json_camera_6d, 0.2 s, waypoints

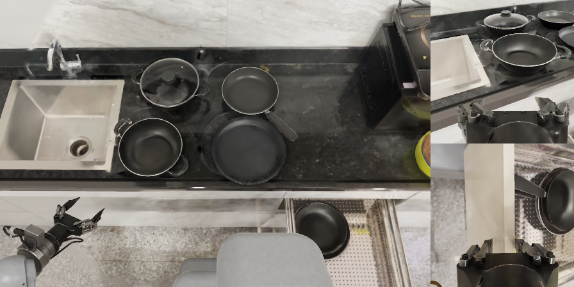R 492 586 1164, 2 -2 100, 0 -100 -2, 36. L -384 186 1049, 33 -44 84, 92 34 -19, 88. Camera 1555, -2 -43 -90
{"right": {"position": [0.492, 0.586, 1.164], "rotation": [-1.000, 0.000, 0.024, -0.001, -1.000, -0.022], "gripper": 0.036}, "left": {"position": [-0.384, 0.186, 1.049], "rotation": [0.202, -0.835, -0.512, 0.923, 0.337, -0.186], "gripper": 0.088}}

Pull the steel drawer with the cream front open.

{"right": {"position": [0.493, 0.575, 1.132], "rotation": [-1.000, 0.003, 0.021, -0.004, -1.000, -0.016], "gripper": 0.045}, "left": {"position": [-0.384, 0.186, 1.049], "rotation": [0.202, -0.835, -0.512, 0.923, 0.337, -0.186], "gripper": 0.088}}
